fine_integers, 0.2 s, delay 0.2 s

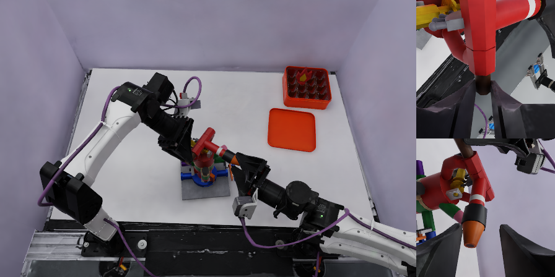R 169 -67 264, 54 84 -3, 32 -17 93, 43. L 195 68 257, -15 -65 -75, -42 -64 64, 17. Camera -166 15 965, 51 0 -86, 0 -100 0
16882,-6690,26381,9745,19307,20792,4275,19513,6830,25742,23394,-5871,143,1659

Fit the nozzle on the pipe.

18513,-5387,25753,9642,18428,22170,4287,19433,6885,25777,23395,-5905,107,0
